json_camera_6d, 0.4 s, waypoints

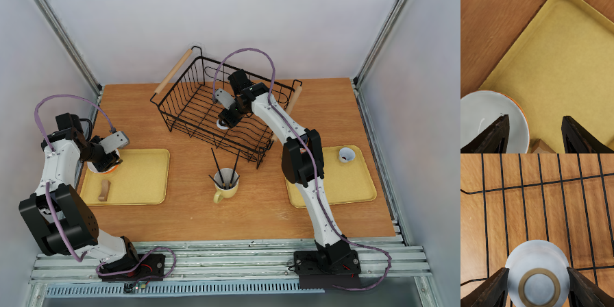R -20 -127 1049, -45 22 86, 55 -70 46, 44. L -383 11 941, 24 13 96, 64 72 -25, 42. Camera 951, -2 -49 -87
{"right": {"position": [-0.020, -0.127, 1.049], "rotation": [-0.703, -0.683, -0.197, 0.547, -0.697, 0.464], "gripper": 0.044}, "left": {"position": [-0.383, 0.011, 0.941], "rotation": [0.728, -0.679, -0.090, 0.643, 0.723, -0.253], "gripper": 0.042}}

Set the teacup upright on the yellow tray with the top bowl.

{"right": {"position": [-0.018, -0.140, 1.005], "rotation": [-0.486, -0.867, -0.109, 0.568, -0.408, 0.715], "gripper": 0.030}, "left": {"position": [-0.336, -0.034, 0.906], "rotation": [0.641, -0.695, -0.324, 0.627, 0.719, -0.301], "gripper": 0.053}}
